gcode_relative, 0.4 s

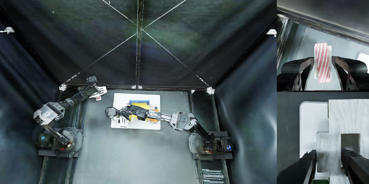R 151 116 82, -3 41 -91, 100 2 -2, 25. L 339 294 75, 32 10 -94, 31 -95 1, 36. Camera -177 10 1254, 42 -2 -91, 2 -100 3

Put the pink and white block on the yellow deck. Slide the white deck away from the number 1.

T1 G91 G1 X1.4 Y-4.5 Z1.0 A0.0 B-0.4 C-0.2 S0.0
T2 G91 G1 X-0.3 Y-0.6 Z-0.1 A0.0 B0.0 C0.0 S0.0
